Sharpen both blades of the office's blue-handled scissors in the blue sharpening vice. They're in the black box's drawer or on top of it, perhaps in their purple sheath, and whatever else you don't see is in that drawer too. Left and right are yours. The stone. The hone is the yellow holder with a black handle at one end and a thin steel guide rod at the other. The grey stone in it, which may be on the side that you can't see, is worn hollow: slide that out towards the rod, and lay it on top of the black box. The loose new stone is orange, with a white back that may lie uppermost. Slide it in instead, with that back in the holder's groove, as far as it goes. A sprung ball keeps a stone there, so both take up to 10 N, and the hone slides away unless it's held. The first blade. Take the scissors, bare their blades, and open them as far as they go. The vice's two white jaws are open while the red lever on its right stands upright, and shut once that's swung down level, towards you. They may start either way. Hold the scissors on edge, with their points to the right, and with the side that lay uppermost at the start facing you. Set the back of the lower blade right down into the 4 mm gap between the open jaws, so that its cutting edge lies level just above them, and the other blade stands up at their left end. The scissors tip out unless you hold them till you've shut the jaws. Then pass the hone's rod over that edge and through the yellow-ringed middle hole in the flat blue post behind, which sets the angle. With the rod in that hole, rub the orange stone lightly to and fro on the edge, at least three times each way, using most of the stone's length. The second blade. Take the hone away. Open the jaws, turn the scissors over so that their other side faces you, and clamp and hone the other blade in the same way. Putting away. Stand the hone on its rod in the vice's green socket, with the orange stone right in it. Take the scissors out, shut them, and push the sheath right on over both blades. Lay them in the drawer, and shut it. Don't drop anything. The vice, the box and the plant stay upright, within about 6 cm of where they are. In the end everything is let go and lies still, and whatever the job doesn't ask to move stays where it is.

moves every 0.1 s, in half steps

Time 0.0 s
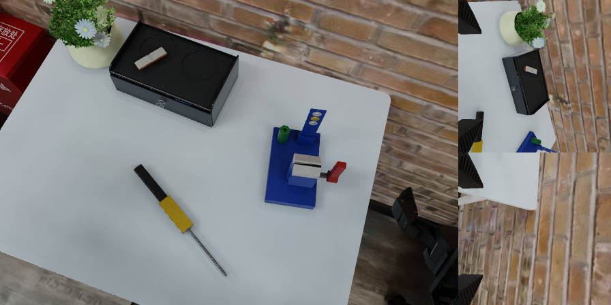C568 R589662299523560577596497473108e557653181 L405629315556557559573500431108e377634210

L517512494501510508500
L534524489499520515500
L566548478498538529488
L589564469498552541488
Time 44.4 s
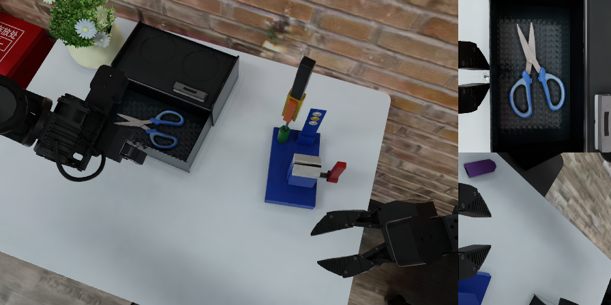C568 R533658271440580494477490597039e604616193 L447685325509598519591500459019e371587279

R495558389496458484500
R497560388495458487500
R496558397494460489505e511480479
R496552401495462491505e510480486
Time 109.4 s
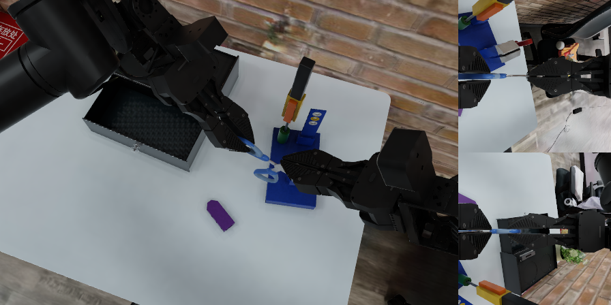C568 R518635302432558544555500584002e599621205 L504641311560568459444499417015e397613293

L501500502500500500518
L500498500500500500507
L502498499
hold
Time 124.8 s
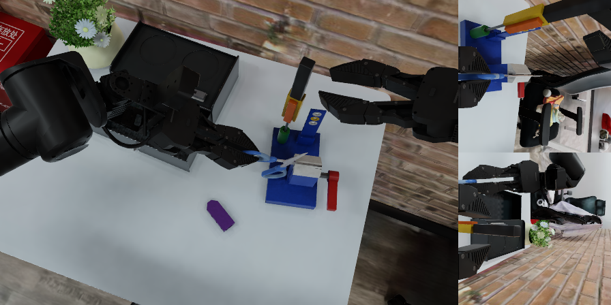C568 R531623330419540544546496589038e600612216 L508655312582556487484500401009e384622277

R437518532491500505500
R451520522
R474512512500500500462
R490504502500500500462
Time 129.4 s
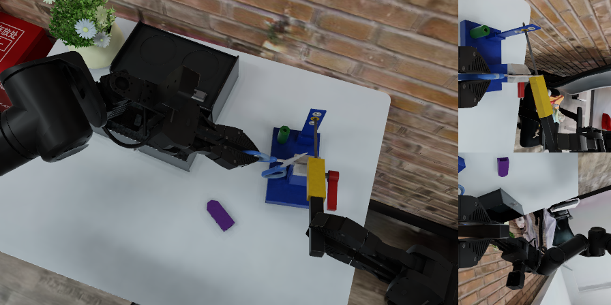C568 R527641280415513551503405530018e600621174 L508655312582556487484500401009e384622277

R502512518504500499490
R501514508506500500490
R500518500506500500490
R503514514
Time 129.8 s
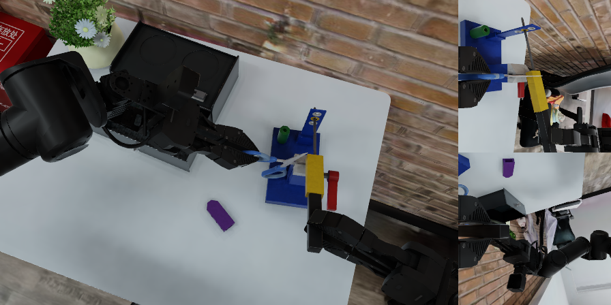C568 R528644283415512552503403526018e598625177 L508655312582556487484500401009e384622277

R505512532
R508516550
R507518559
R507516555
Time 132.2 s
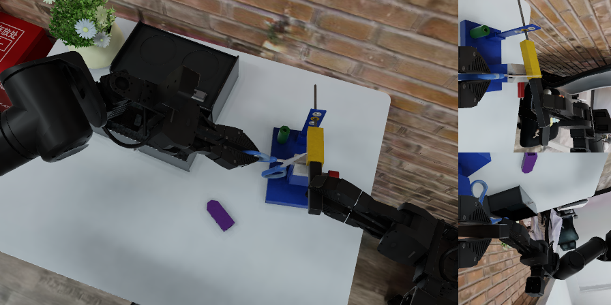C568 R529648297415511552503403526018e595630190 L508655312582556487484500401009e384622277

R496494465
R496490448
R492486437
R494488443
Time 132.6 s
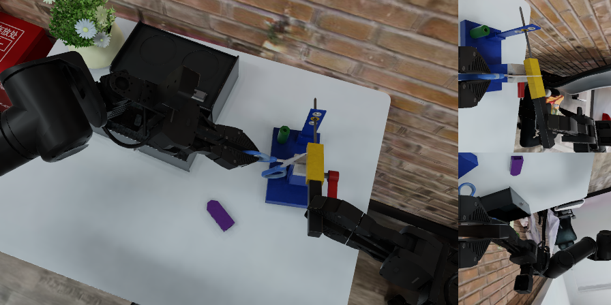C568 R528645287415511552503403525018e597627181 L508655312582556487484500401009e384622277

R495490451
R499496473
R498502490
R504508516
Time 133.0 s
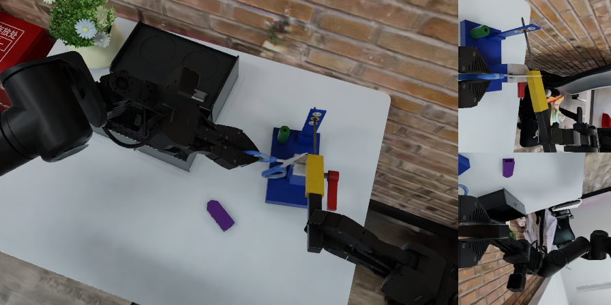C568 R528644283415511552503403526018e598625177 L508655312582556487484500401009e384622277

R505512532
R507514548
R509516559
R507516555
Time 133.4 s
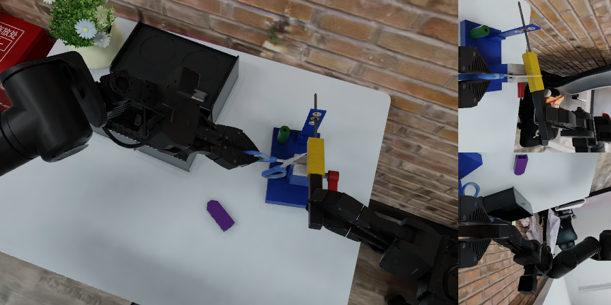C568 R529646291415511552503403526018e596629185 L508655312582556487484500401009e384622277

R506514545
R503508525
R501504508
R498498482
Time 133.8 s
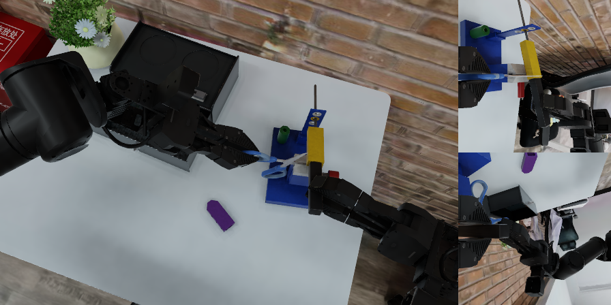C568 R529648297415511552503403526018e595630190 L508655312582556487484500401009e384622277

R496494465
R494490449
R492486439
R493488441
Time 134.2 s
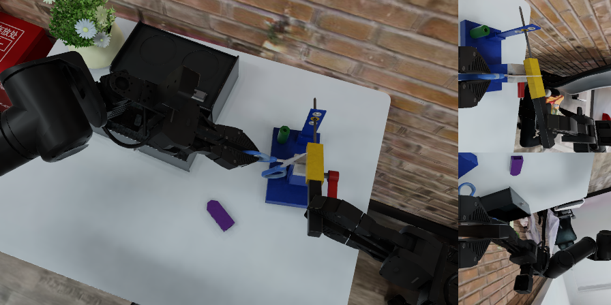C568 R528645287415511552503403526018e597627181 L508655312582556487484500401009e384622277

R495490451
R499496473
R501502491
R504508516
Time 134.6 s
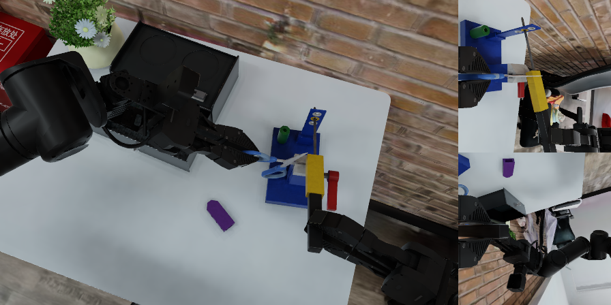C568 R528644283415511552503403526018e598625177 L508655312582556487484500401009e384622277

R505512532
R505514549
R507516559
R507516555
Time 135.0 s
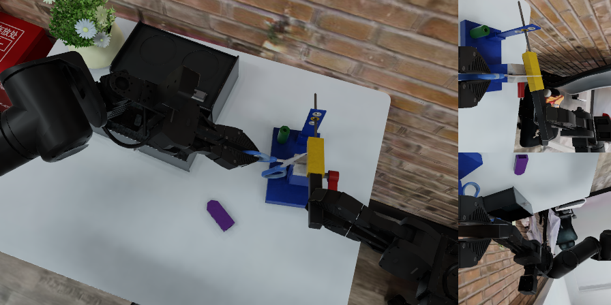C568 R529647293415511552503403526018e596629186 L508655312582556487484500401009e384622277

R506514545
R504508522
R500504506
hold
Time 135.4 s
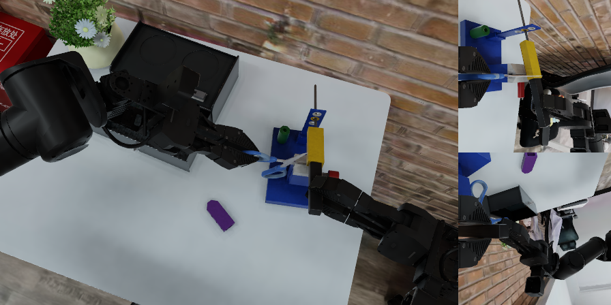C568 R530648297415511552503403526018e595630190 L508655312582556487484500401009e384622277

hold
R498498482
R496494465
R495490453
R494488449
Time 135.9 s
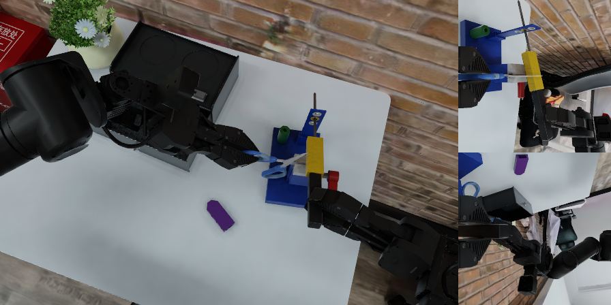C568 R528646290415511552503403526018e596628184 L508655312582556487484500401009e384622277

R495488446
R495490446
R496482459496500500490
R496474472492500501490
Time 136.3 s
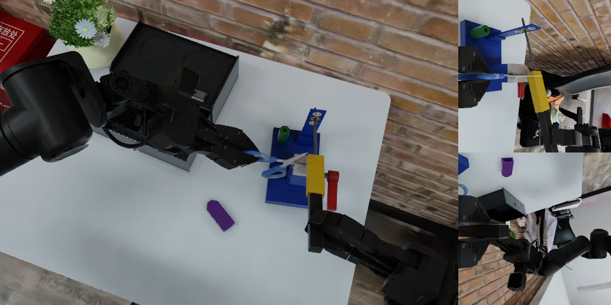C568 R527642282415512552503404528018e600622175 L508655312582556487484500401009e384622277

R495472457494500500490
R492472437
R496442465477500502490
R500416500455498506490
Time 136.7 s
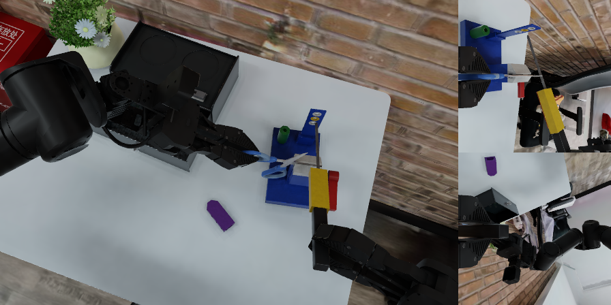C568 R527634275416515551506407536018e604611168 L508655312582556487484500401009e384622277

R500410536446496505490
R501414561442498504490
R501416583445498507490
R497422595446498509490
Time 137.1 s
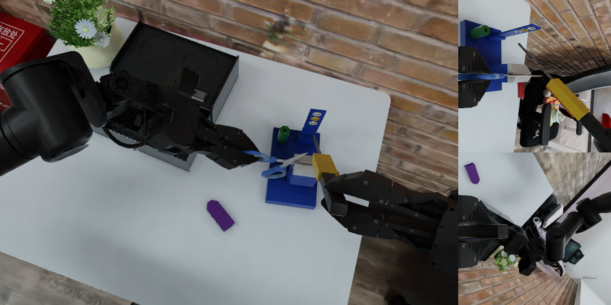C568 R528617289414533538510437577018e608607182 L508655312582556487484500401009e384622277

R494426611447504511490
R493428620447510511490
R485450627450522514490
R480470631454534515490
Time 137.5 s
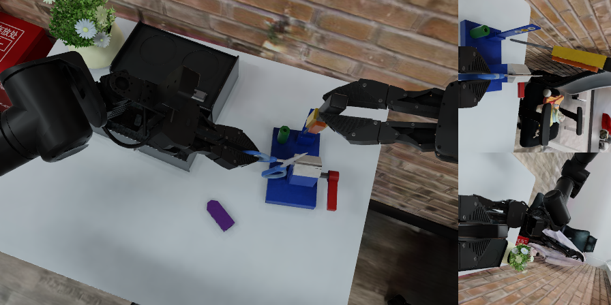C568 R527607314415539535527475593018e603611210 L508655312582556487484500401009e384622277

R479488623458538513490
R478492615464538513490
R482506573477524508490e458504565
R487520535489510504490e473512531
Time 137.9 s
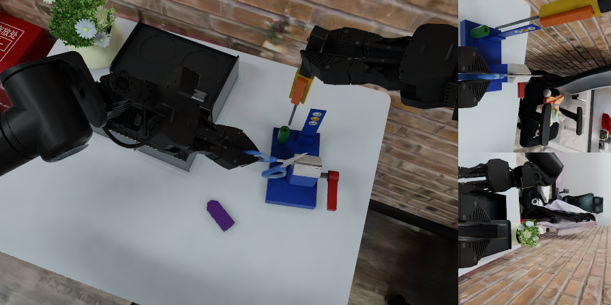C568 R523608333421541544548498588018e595609227 L508655312582556487484500401009e384622277

R499514515494504502490
R501506504
hold
hold
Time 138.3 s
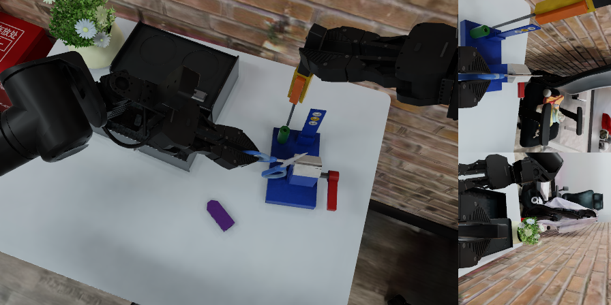C568 R523609334421542545549500587018e594610228 L508655312582556487484500401009e384622277

hold
R497514499
R495526498499502498490
R497532497
R499528498
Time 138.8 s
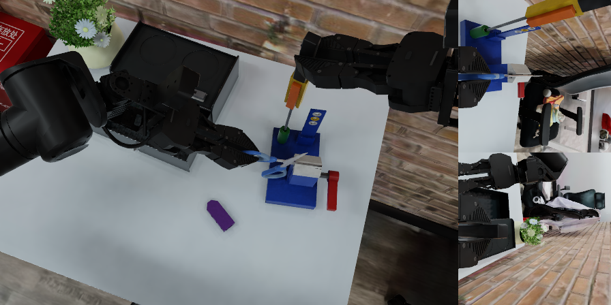C568 R522613334421542545550500587018e594612227 L508655312582556487484500401009e384622277

R503538501
R502550499
R504556499
R504552499
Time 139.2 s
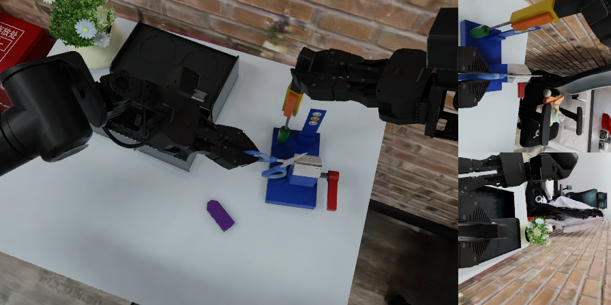C568 R522621334421542545550499587018e593616225 L508655312582556487484500401009e384622277

R502530499500500500523
R503512501500500500523
R503502501500500500520
R504504499498500501508
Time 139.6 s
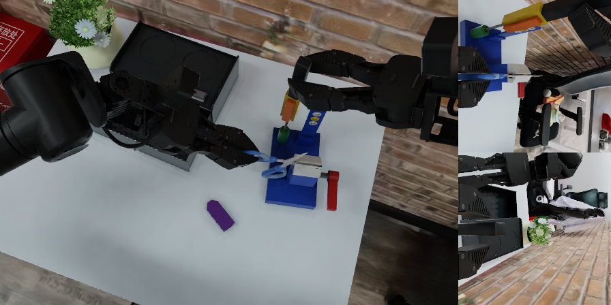C568 R522624334421542545550499587038e593617224 L508655312582556487484500401009e384622277

hold
hold
hold
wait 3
R516492492
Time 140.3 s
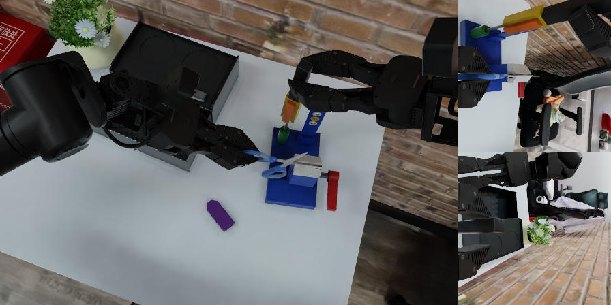C568 R523624334421542545549500587039e594617222 L508655312582556487484500401009e384622277

R532484482
R559490463516496490500
R574502445530488483500
R570534436542484476500
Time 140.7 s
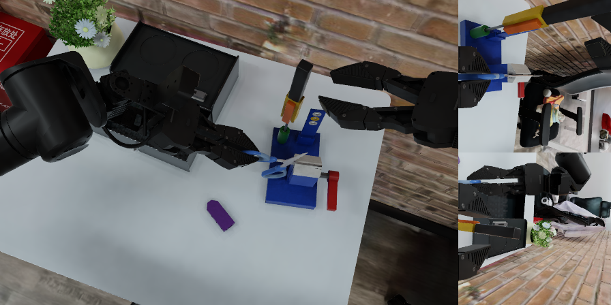C568 R532622327421542546545487589039e600615214 L508655312582556487484500401009e384622277

R557554436552480472500
R546570434549478471500
R548570440549478471500
R542572442551478471496e492526450
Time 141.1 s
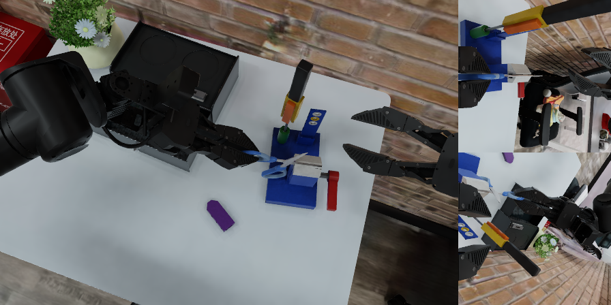C568 R544634313423539549519440578039e603618195 L508655312582556487484500401009e384622277

R537576444550480469500e486530462
R526580448555480469495
R520584450558478468500
R511584455552478468500
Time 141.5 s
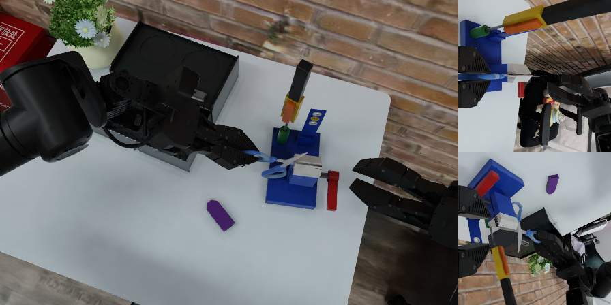C568 R549651301424538553488412546035e599625191 L508655312582556487484500401009e384622277

R505574462547482472500
R502558471543484478500
R501552474537486480500
R488544492532490484492
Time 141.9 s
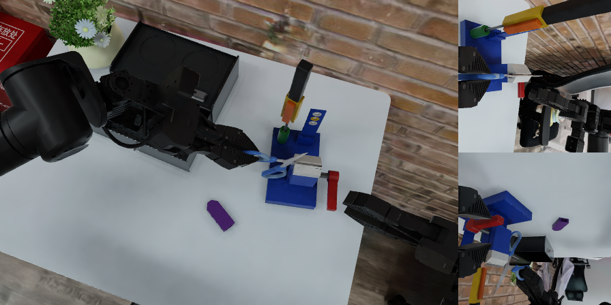C568 R549665295424537554468407518034e592633192 L508655312582556487484500401009e384622277

R475540503529492487492e481520488
R465524515518496496490e499502492
R462522514503496497493
R474504510490502508494
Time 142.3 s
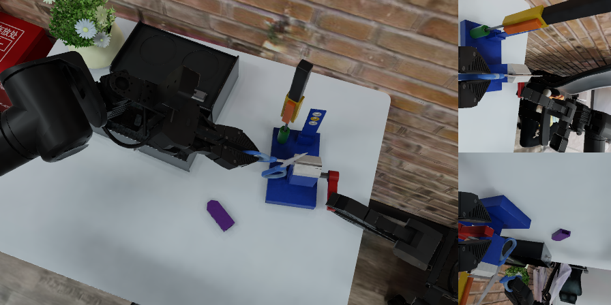C568 R544671297424534556462408506024e589636191 L508655312582556487484500401009e384622277

R489488506480508516500
R499482503468514524495e516486496
R498476505458518530500e521480488
R500482504451520535500
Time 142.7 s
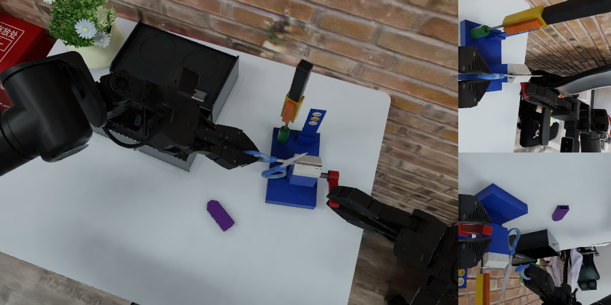C568 R543667299424534556484408535019e591634190 L508655312582556487484500401009e384622277

R498480507448522538500
R497480510446522539500
R495478510448522538500
R494480513448522538500
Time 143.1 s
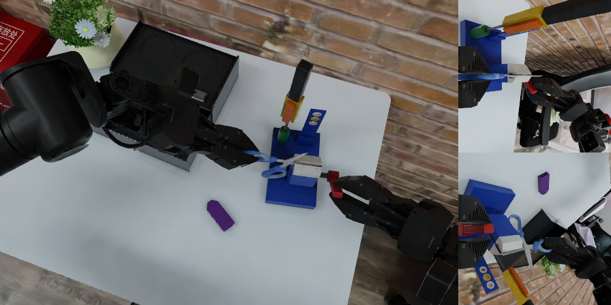C568 R544663302425535556519430569019e594631185 L508655312582556487484499401009e384622277

R495480517447522541500
R495480521449524540500
R496480523448524538500
R499482526450522538500
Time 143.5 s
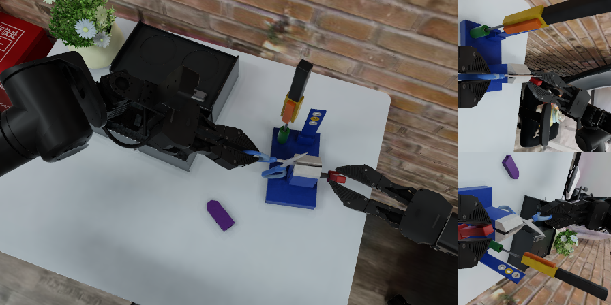C568 R544661306424535555548473583019e595629183 L508655312582556487484499401009e384622277

R503482531454522536500
R502484529467518527500
R503484525478512516500
R515480505490506508506 L500482500
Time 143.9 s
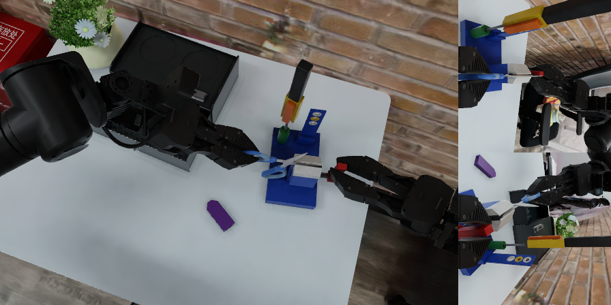C568 R544659310424535555559503581019e596628185 L508655312582556487484499401009e384622277

R529476492501502502506 L500464500
R533470475501500497512 L500448500502510499493
R528464466498500494509 L497446499502520499493
R491442463495498487506 L491454505503540497493
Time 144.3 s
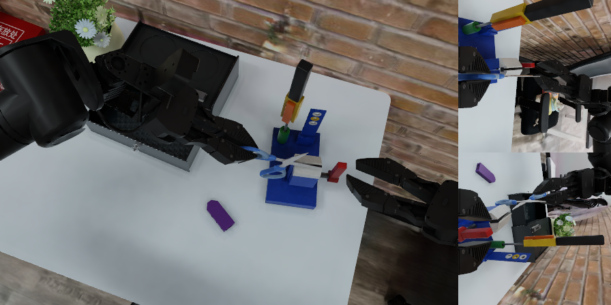C568 R549653304425538554560503580030e600622182 L507647310579556475471498404009e386620281

R455428465491496482500 L486462503500558496493
R433410463492492477500 L491474510501544497493
R432404465493492475500 L497478510501530497493
R435408473494492479500e513480559 L500486504501516497493
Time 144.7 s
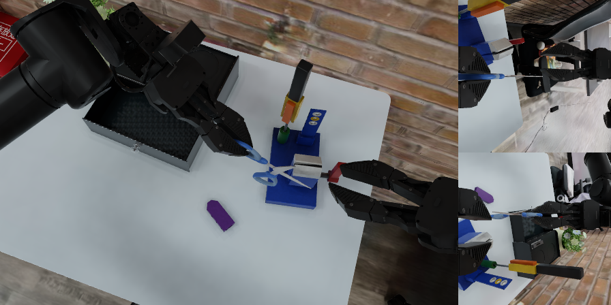C568 R538639297429552548557503582031e606613183 L504642310569555453445498417009e395619288

R438414482498492482500e502494580 L503494508
R449434502502494489500 L501496504
R462456514504496494500 L503496501
R480480509
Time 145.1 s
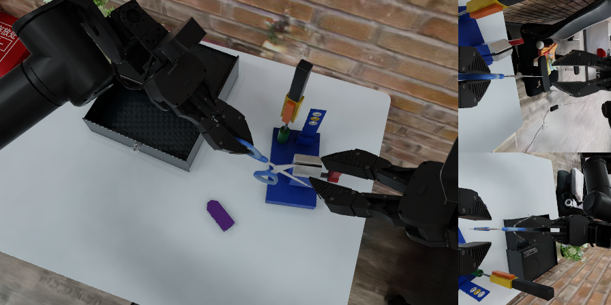C568 R528627296432559544554500584031e606613197 L504642311569555452444499417009e396619289

R491490505
hold
hold
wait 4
R489510506500502500495
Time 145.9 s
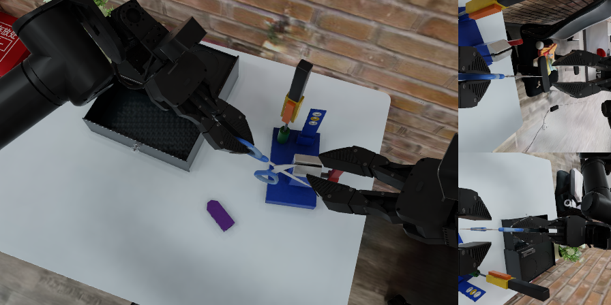C568 R527627297432559545555499584030e605614199 L504642311569555453444499417009e396619289

R479520512498502501495
R464530513498500501490
R460534519498500501492
R462530514498500501491
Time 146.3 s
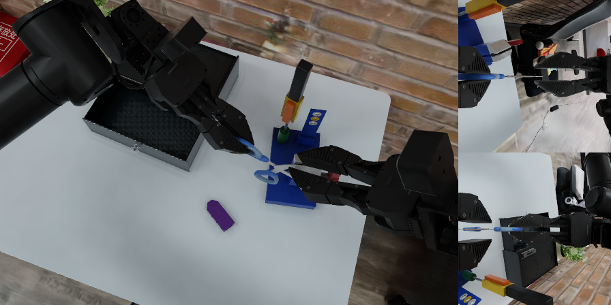C568 R521633300433559545556500583021e602618203 L504642311569555453444499417009e396619289

R471522513498500501494
R485512506500500500480
R496504501500500500482
R499500498500500500490
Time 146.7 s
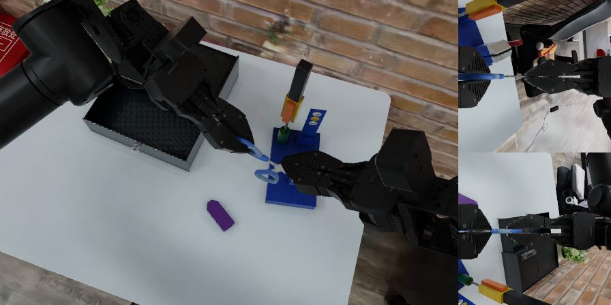C568 R518635301433559545556500583001e600620206 L505642311569555453444500417009e396619289

hold
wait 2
L498500501500500500520
L500500500500500500520
L500500500500500500517
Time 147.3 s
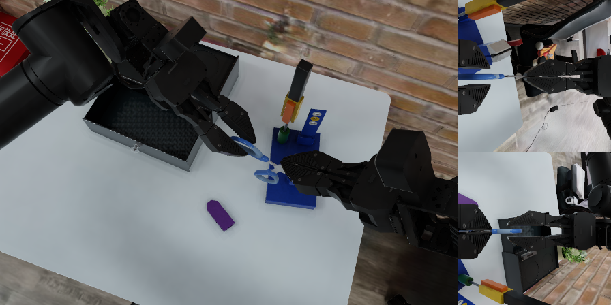C568 R518635301433559545556500583001e600620206 L504641311569555453444500417024e396619289

L500502500501500502507
hold
hold
hold
hold
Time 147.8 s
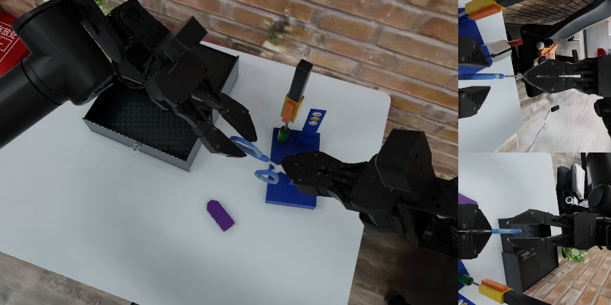C568 R518635301433559545556500583001e600620205 L505641311569555453444500417028e396619289

L489494506
L480486514
R499500498509492495500 L467474527
R497500497517484489500 L459466532
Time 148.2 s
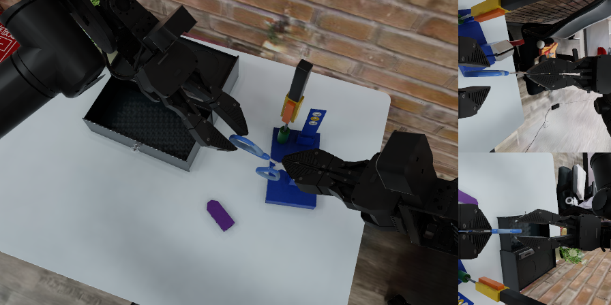C568 R518634302433559546553495585001e601618204 L500638313568555452443499418028e395617289

R494506489530470478500 L467474527498498494500
R493508486542460470500 L479486518495498491500
R494516479550454462500 L488500509496498495500
R494518477555448458500 L494502507
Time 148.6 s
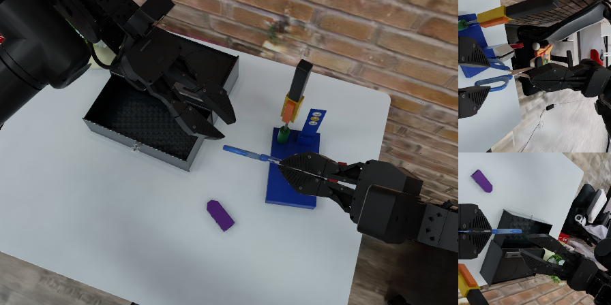C568 R517633300433558547526460588001e606612197 L496635316570552451443499418028e393616289

R496524478555446458500
R502524482556446460500
R507524485559446457500
R509522490561444456500
